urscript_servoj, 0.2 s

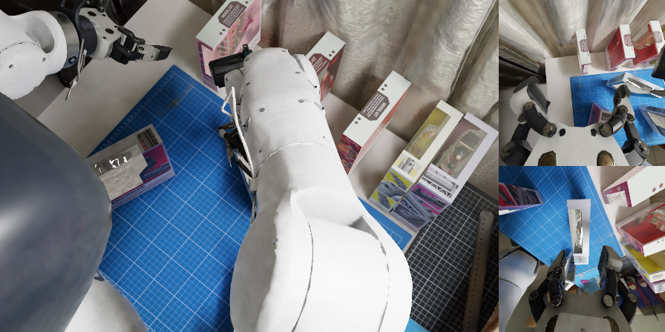R joints 47 -99 -60 -83 57 -9 43, 439 1 224, 9 12 -99, 83 -56 1, 63. L joints 71 -53 -85 -134 56 23 -81, 455 245 321, 78 -12 -61, -15 -99 0, 120. Camera 154 -188 1092, 26 20 -94, 60 -80 0
servoj([0.8276, -1.7293, -1.0417, -1.4504, 0.9953, -0.1484, 0.7541]) # right
rq_move(121) # right
servoj([1.2343, -0.9262, -1.4753, -2.3416, 0.9822, 0.3960, -1.4095]) # left
rq_move(0) # left

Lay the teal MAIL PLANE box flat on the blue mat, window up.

servoj([0.8247, -1.7279, -1.0364, -1.4691, 0.9898, -0.1365, 0.7463]) # right
rq_move(123) # right
